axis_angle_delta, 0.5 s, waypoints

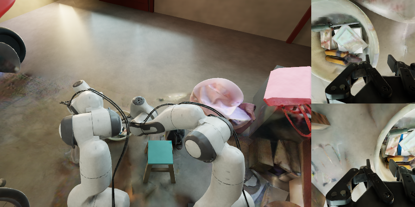R 496 191 130, 10 15 -98, 34 92 17, 44. L 582 443 131, 3 -20 -98, 34 92 -18, 43. Camera -114 45 1134, 65 0 -76, 4 -100 3

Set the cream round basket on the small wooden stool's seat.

right position: 0.3 0.8 -5.1; rotation: 0.72 -0.45 0.53 0.3; gripper: 4.4
left position: 0.2 -0.8 -5.3; rotation: 0.97 -0.13 0.22 0.5; gripper: 4.4
